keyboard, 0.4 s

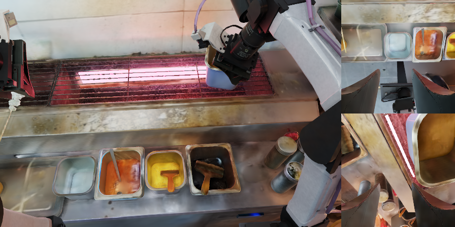R 180 484 461, -23 94 25, 34 -17 93, 46. L -327 395 325, 0 88 47, 100 -3 5, 46. Camera 850, 0 83 56, 100 0 0

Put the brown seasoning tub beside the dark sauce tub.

R> a6 r3 w22 k1 q3 l1 x1 L> x1
